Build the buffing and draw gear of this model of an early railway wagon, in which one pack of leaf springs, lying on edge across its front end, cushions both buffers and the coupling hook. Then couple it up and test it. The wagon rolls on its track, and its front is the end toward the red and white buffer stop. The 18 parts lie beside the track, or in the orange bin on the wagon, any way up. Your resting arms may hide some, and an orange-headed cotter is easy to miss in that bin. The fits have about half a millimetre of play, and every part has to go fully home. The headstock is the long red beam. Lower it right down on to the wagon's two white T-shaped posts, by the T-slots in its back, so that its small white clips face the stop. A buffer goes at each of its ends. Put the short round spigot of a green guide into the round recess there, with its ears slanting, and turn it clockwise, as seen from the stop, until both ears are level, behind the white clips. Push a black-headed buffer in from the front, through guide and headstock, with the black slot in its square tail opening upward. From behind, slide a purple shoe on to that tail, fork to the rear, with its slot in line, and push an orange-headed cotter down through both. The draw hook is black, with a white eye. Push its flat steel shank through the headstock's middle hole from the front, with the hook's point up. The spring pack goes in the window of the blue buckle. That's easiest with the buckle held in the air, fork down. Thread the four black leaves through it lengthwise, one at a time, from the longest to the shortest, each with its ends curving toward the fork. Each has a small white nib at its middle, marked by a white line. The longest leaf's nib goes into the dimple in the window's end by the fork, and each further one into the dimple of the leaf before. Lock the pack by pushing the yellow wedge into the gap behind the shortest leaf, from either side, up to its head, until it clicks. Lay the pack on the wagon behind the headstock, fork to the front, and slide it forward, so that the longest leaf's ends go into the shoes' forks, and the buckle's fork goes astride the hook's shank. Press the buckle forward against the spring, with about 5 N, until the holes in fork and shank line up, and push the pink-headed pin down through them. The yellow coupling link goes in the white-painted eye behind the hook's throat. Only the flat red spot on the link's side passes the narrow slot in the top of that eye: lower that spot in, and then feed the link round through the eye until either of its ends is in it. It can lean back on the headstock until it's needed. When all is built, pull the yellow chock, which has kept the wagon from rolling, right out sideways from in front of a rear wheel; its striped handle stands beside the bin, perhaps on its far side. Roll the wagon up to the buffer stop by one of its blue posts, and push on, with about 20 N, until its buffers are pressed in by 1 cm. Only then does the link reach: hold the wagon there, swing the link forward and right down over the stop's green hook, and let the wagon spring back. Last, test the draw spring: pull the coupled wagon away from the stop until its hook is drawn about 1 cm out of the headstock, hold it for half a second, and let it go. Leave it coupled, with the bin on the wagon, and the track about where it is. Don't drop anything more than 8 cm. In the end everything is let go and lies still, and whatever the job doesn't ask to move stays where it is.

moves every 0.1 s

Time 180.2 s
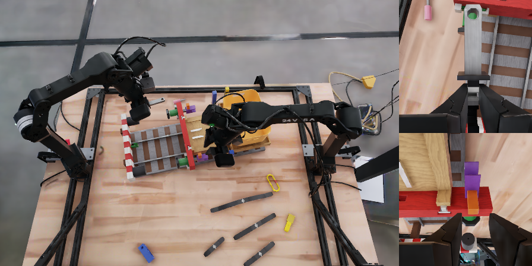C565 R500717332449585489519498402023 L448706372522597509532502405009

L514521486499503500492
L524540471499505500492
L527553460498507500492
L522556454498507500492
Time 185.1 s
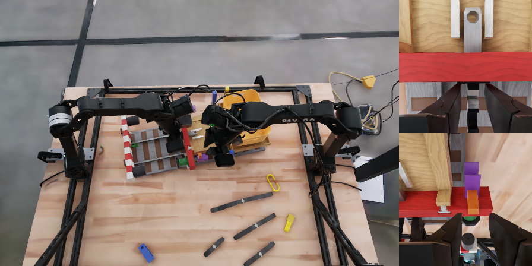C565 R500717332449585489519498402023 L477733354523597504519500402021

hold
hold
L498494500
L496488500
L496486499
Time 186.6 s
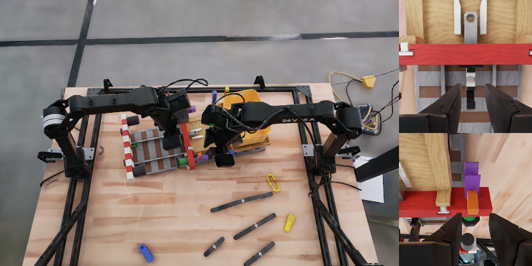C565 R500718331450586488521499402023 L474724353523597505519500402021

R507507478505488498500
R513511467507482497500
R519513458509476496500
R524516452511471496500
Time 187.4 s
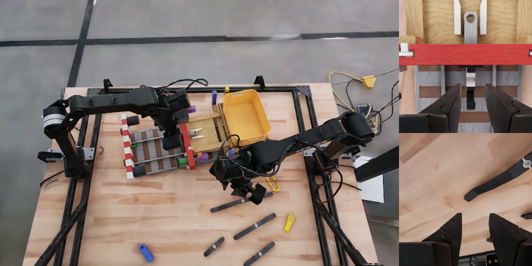C565 R520729295473594480586514451023 L474724353523597505519500402021

R553521454514455497500
R557521460513454497500
R558519466513454497500
R558518473512455498500
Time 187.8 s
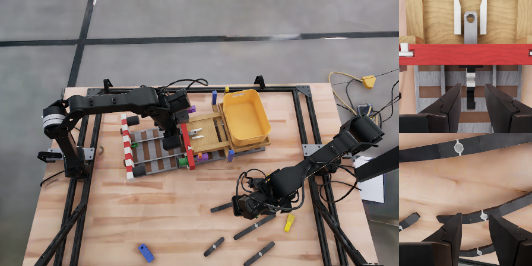C565 R543737279488598484598514515023 L474724353523597505519500402021

R556517480511456498500
R554516487510458498500
R548513492509462498500
R542511497508466499500
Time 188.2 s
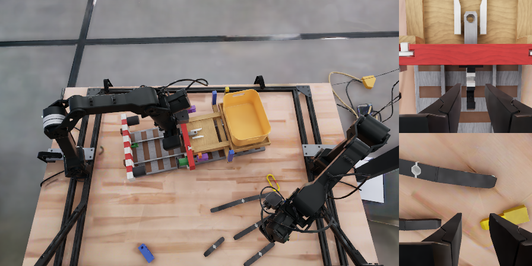C565 R563743274498600493575506566023 L474724353523597505519500402021

R536510500507470499500
R529508502506476499500
R520505502504482499500
R511503502503490499500
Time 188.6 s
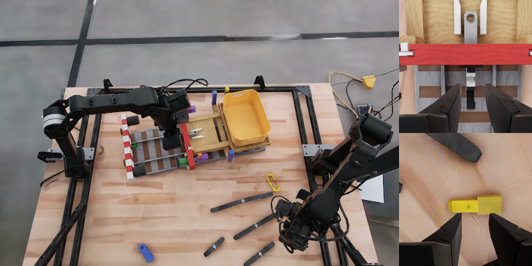C565 R574745274501600499551500586023 L474724353523597505519500402021

R505501501501496500500
R502501501
hold
hold
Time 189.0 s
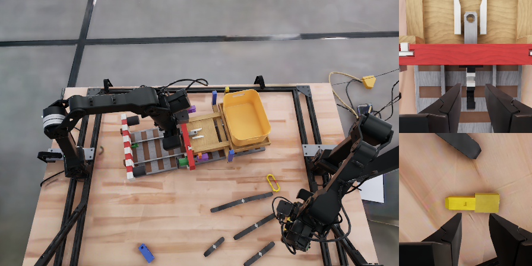C565 R575746274501600500549500587023 L474724353523597505519500402021

hold
R500502500501500500519
R500503500501500500519
R499504500500500500531
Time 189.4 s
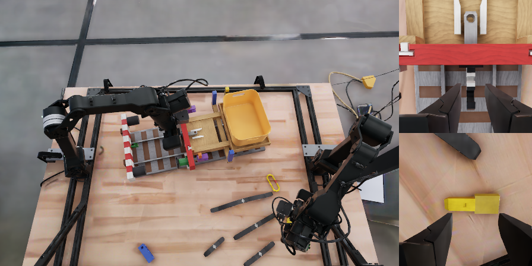C565 R575746274501600501549499587044 L474724353523597505519500402021

R499504500500500500521
R500504500501500500531
R500504500501500501520
R500514499500500501512
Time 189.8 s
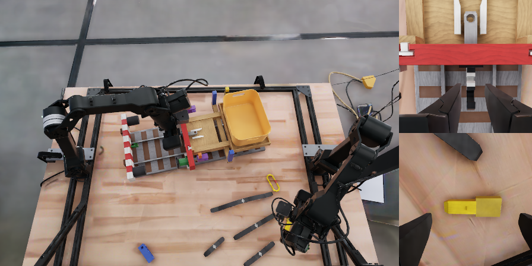C565 R574748274500600501549499587078 L474724353523597505519500402021

R500524500
R500520501
R500512500
R499505499
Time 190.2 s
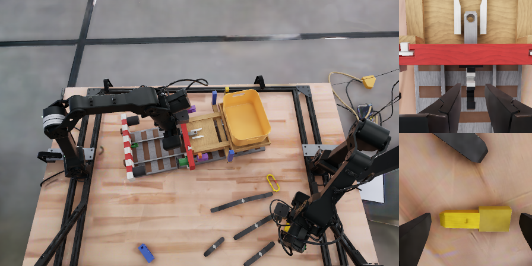C565 R574755274500600501549499587079 L474724353523597505519500402021

hold
hold
hold
R501500500501500500460
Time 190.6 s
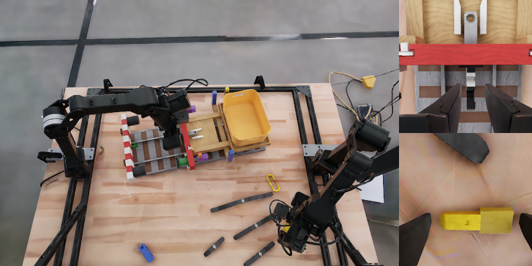C565 R574755274500600501549499587073 L474724353523597505519500402021

R500500500501500500460
R500499500500500500460
R500500500500500500460
R500500500500500500460
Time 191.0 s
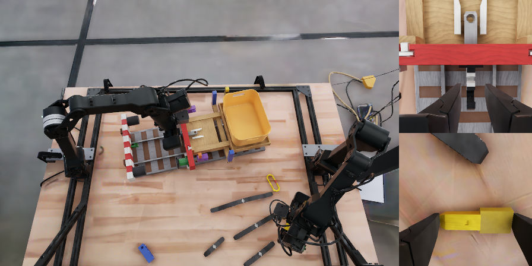C565 R574755274500600502549498587063 L474724353523597505519500402021

R500500500500500500460
R500497500
R500494500
R500488500
R500484500
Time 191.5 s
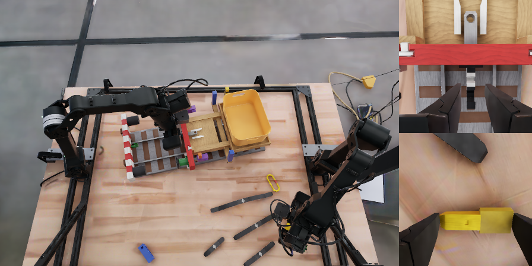C565 R574752274500600502549499587063 L474724353523597505519500402021

R500479500
R500476500
R500485500
R500495500
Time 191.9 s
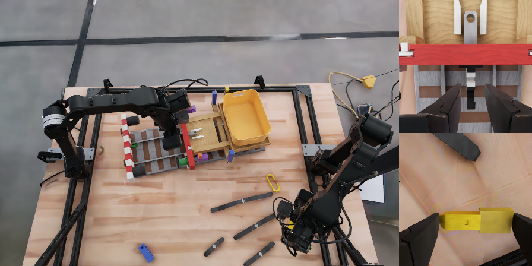C565 R574745274500600502549498587063 L474724353523597505519500402021

hold
hold
R496499499500502500490
R486497495500508500490
R471495489499515500490
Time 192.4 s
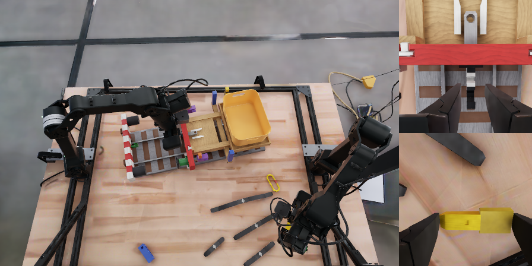C565 R570745273500600502555499584063 L474724353523597505519500402021

R456493485499523500490
R443494486499528500490
R434496490499532500490
R428500497499534500490
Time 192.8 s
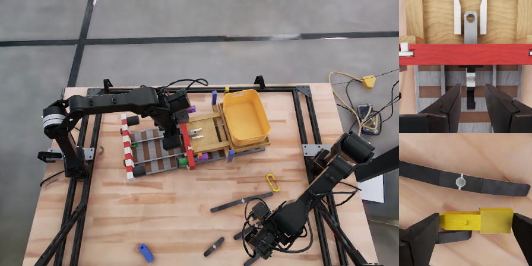C565 R547743268500600501583499556063 L474724353523597505519500402021

R426504503498534500490
R428507510498533500490
R435509516499530500490
R446510519499526500490
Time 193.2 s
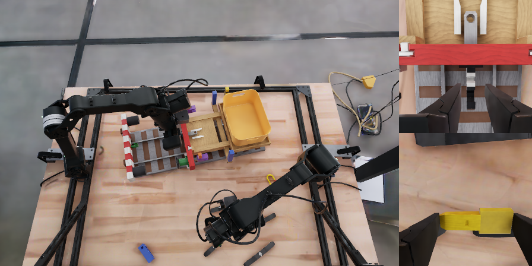C565 R519746273500600499599500514063 L474724353523597505519500402021

R460509518499520500490
R476506511499512500490
R491503504500504500490
R498500500
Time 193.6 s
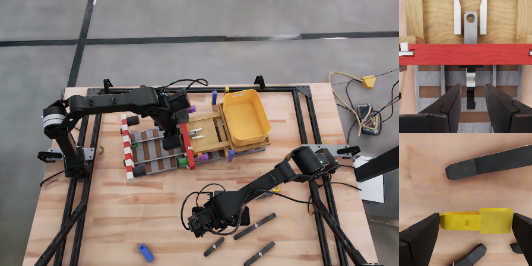C565 R511749277499600499600501500063 L474724353523597505519500402021

hold
hold
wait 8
R500510500
R500520501501500500490
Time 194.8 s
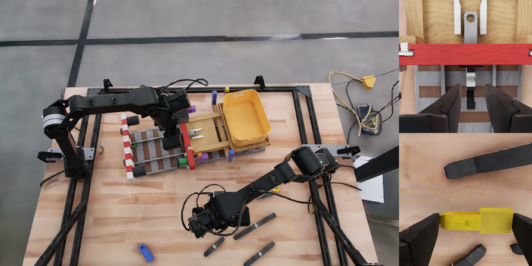C565 R511751277500600499600500500063 L474724353523597505519500402021

R500519501
R500512501
R500505501
hold
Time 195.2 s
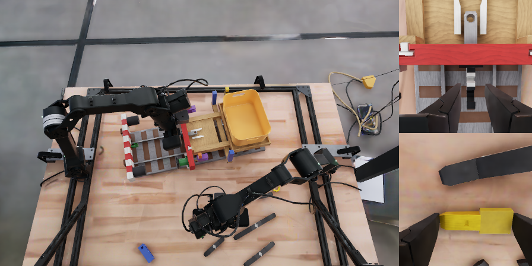C565 R511755277500600499600500500063 L474724353523597505519500402021

hold
hold
R500500500500500500514
R500500500500500500513
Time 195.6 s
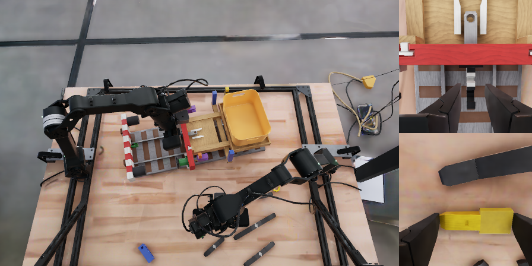C565 R511755277500600500600500500069 L474724353523597505519500402021

R500500500500500500511
hold
hold
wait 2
R500486500
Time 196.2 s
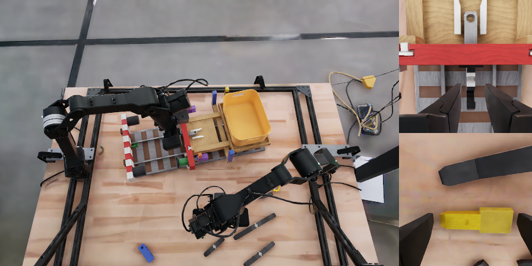C565 R511755277500600499600500500075 L474724353523597505519500402021

R500471500
R494474498502493504500
R487486496504487508500
R483496495505483510500
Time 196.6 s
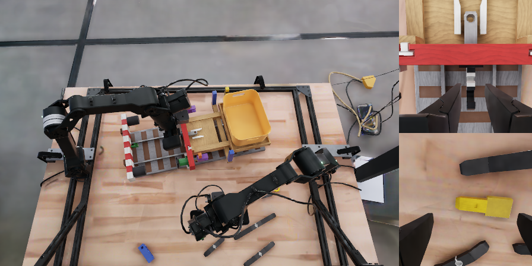C565 R508747276493600502599507512075 L474724353523597505519500402021

R482498494505483510500
R482499495505483510500
R482499494505484510500
R482500495505484510500
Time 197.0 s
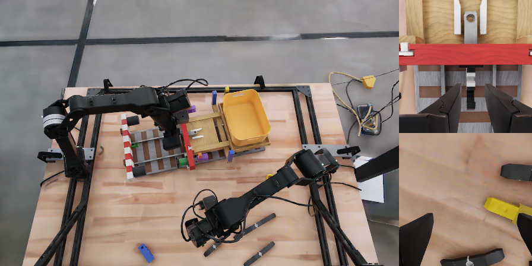C565 R501746274478597505592518535075 L474724353523597505519500402021

R483499494505483510500
R483500495505483510500
R483499495505484510500
R482499495505484510500
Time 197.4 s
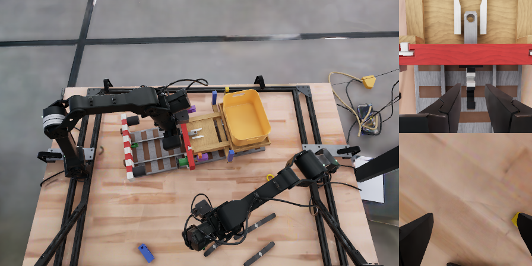C565 R494746271464593505578527557075 L474724353523597505519500402021

R483499494505483510500
R483499494505483510500
R483499494505483510500
R483500494505483510500
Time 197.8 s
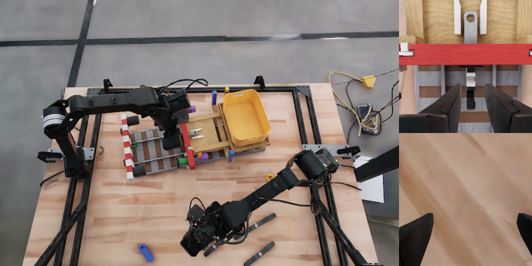C565 R487746269451587500558532575075 L474724353523597505519500402021

R483499495505483510500
R483499495505484510500
R483499494505484510500
R483499494505483510500
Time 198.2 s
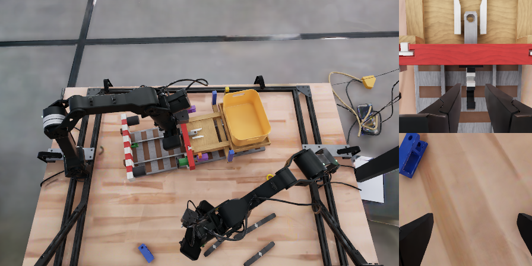C565 R481746267440580493534533588075 L474724353523597505519500402021

R483500494505483510500
R483500494504483510500
R483500494505483510500
R484500493505483510500
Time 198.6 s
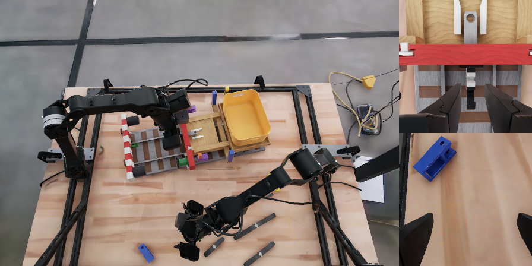C565 R474746264433572482507530595075 L474724353523597505519500402021

R484499493505484510500
R484500494505484510500
R483499494505483510500
R483499494505483510500
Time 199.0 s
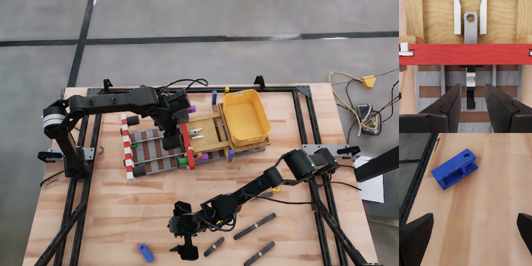C565 R468746262429564471482523595075 L474724353523597505519500402021

R483499494505483510500
R484500493505483510500
R484499494505483510500
R485500494504485509500
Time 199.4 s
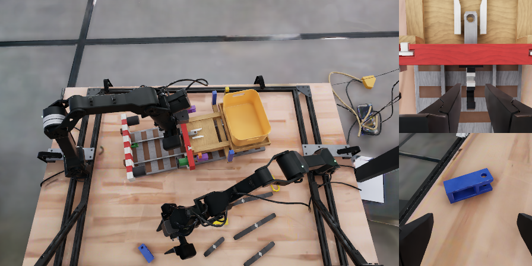C565 R461746259429557458457513589075 L474724353523597505519500402021

R487499495504487508500
R490499496503490506500
R494499498502494503500
R495501498501495503500
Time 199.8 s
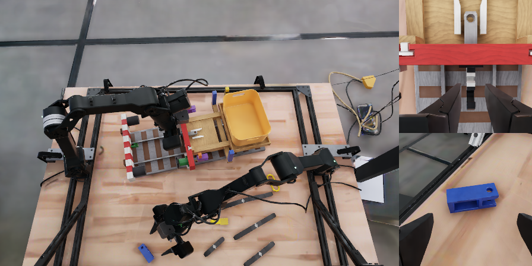C565 R458746258431553451446507584075 L474724353523597505519500402021

R495501498501495503500
R495500498502495503500
R495499498502495503500
R495500499501495503500
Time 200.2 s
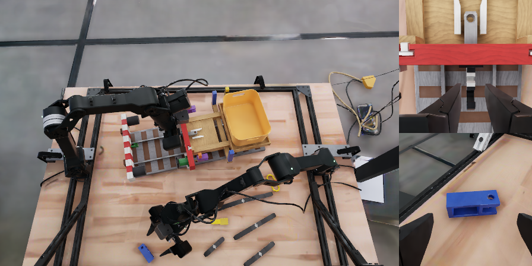C565 R456746257433552447440503580075 L474724353523597505519500402021

R495500499501495503500
R496500499501496502500
R498500499
hold
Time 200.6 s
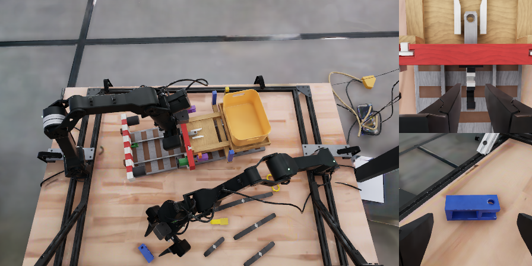C565 R455746257434550444436501577075 L474724353523597505519500402021

hold
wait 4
R492506493
R485512487
R485513486
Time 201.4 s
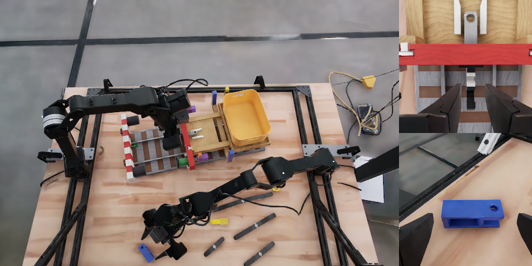C565 R451749254434550444436501577075 L474724353523597505519500402021

R489510489
R492505494
R495503497
R498502498
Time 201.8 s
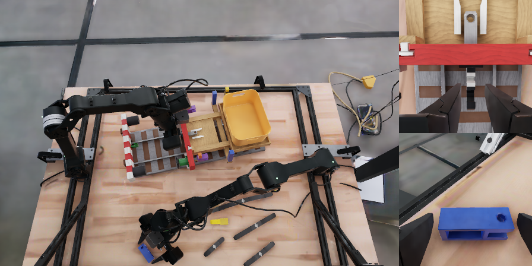C565 R448751251434551444436501577075 L474724353523597505519500402021

hold
hold
hold
R501500500500500500460
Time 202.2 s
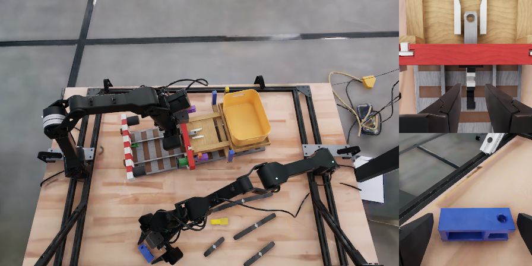C565 R448752251434551444436501577069 L474724353523597505519500402021

R501500500500500500460
R500500501500500500460
R499500501500500500460
R500499500500500501460
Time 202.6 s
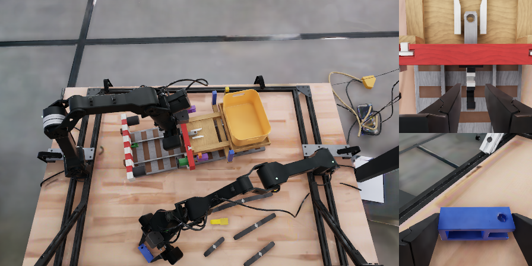C565 R448752251434551444436501577063 L474724353523597505519500402021

R500499500500500501460
R500497500
R500495500
R500489500
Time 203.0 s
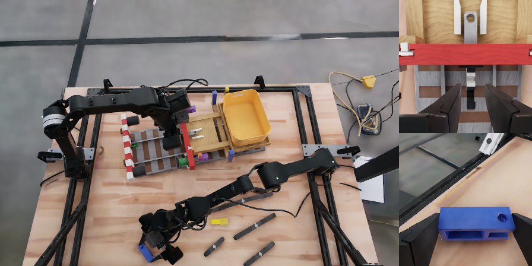C565 R448751251434551444436501577063 L474724353523597505519500402021

R500484500
R501479500
R501475500
R500483500
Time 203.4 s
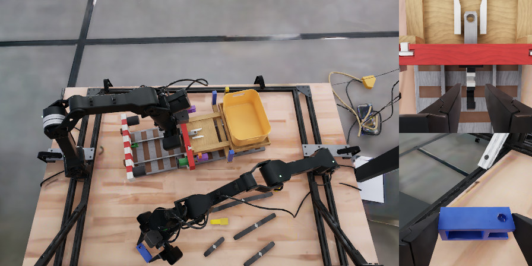C565 R448742251434550444436500577063 L474724353523597505519500402021

R500494500
hold
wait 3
L498496502500499498500
L492486505501498494500
